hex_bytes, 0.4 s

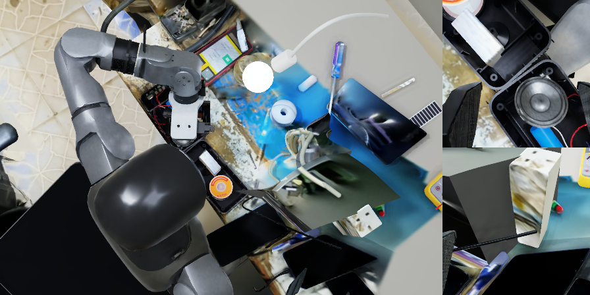R 187 1027 -84, 46 29 84, 87 5 -49, 82. L -69 1104 209, -1 86 -51, -100 0 3, 57. Camera 1208, 0 99 16, 100 0 0

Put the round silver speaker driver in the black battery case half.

8008008008008008000008A57B77D17FB8007F54DF
